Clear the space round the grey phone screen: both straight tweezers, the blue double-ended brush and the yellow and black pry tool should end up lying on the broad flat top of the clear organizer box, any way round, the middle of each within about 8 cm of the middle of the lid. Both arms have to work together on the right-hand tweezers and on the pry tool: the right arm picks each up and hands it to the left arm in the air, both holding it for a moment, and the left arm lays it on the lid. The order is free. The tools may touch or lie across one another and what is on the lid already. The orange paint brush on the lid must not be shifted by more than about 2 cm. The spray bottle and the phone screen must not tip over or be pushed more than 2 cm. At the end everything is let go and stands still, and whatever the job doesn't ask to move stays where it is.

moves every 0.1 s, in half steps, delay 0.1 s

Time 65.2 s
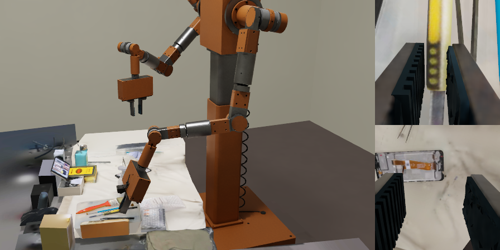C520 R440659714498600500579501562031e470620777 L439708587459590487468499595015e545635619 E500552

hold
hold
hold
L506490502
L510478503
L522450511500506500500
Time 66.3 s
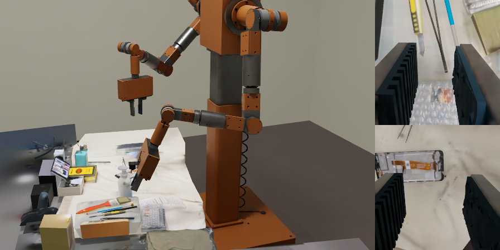C520 R440659714498600500579501561031e470620777 L452687595457590496489499599018e558635613 E500552

L538458519498520499500
L508492501
hold
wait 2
L499508523501506498500e496506511
L498526583502520494500e484520543
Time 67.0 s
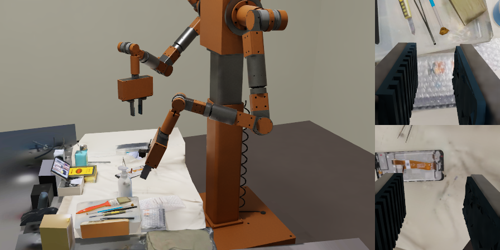C520 R440659714498600500579501562031e470620777 L459679600457590501503501600018e564635612 E500552

L495540658503538490500e470534585
L494536719505554491500e458540623
L492516756506564496500e452534646
L490486768504568499500e448522660
L491456754504566506500e449506656
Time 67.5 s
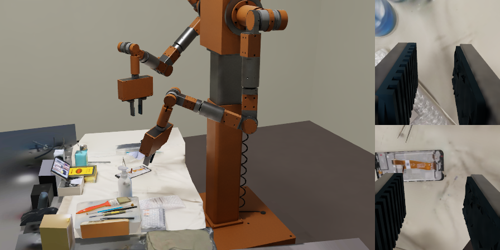C520 R440659714498600500579501562031e470620777 L458685657470593521553498585018e555641639 E500552

L491438722505558510500e456494641
L494438668503544509500e465488608
L495456599502526507500e478488567
L496482537501508503500e492496525
L499496508
